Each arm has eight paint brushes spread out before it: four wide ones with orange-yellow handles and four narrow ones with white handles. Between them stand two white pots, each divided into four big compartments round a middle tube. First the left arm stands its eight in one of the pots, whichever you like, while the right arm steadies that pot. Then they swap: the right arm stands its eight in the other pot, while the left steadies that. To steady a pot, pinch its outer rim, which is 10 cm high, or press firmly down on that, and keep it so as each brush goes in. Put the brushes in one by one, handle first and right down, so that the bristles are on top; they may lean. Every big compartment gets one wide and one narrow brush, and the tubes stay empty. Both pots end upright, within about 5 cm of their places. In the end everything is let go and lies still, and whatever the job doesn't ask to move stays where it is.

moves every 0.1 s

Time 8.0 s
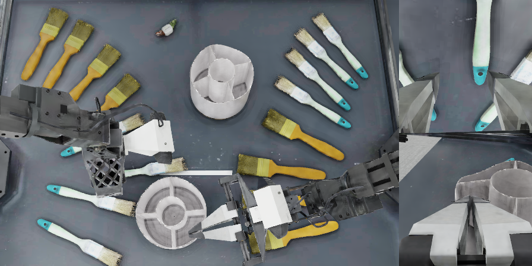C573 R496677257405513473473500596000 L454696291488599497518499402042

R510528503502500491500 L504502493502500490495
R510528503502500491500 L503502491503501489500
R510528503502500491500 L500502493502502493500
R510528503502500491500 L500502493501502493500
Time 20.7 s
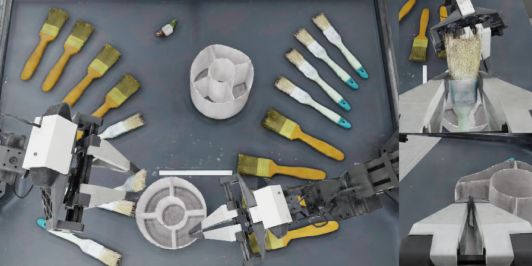C573 R496677257405513473473500596000 L479641272586549488491491401025

R510528503502500491500 L526497490496502487490
R510528503502500491500 L526501492496502488490
R510528503502500491500 L529502493496502488490
R510528503502500491500 L530502493496502487490
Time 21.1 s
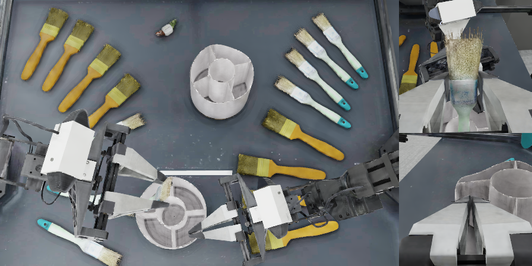C573 R496677257405513473473500596000 L489641269592534483487489402025

R510528503502500491500 L520500496498501491490
R510528503502500491500 L517497496498501492490
R510528503502500491500 L517496497498501492490
R510528503502500491500 L518496497498502492490
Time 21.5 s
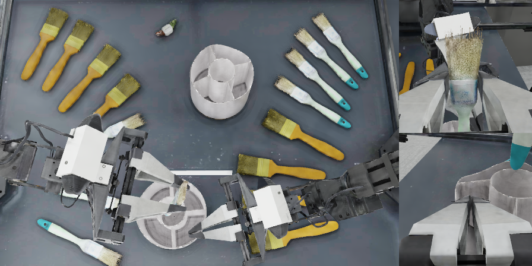C573 R496677257405513473473500596000 L494641268595526482484488402025

R510528503502500491500 L516496497498502493490
R510528503502500491500 L513497498498501494490
R510528503502500491500 L511497498498501495490
R510528503502500491500 L511495498498501495490
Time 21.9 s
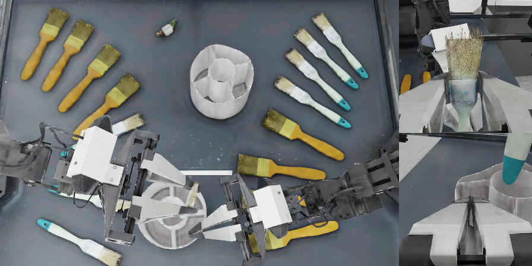C573 R496677257405513473473500596000 L498641268596520480482488402025

R510528503502500491500 L511496498499501495490
R510528503502500491500 L510496498499500495490
R510528503502500491500 L507496498499500497490
R510528503502500491500 L505495499
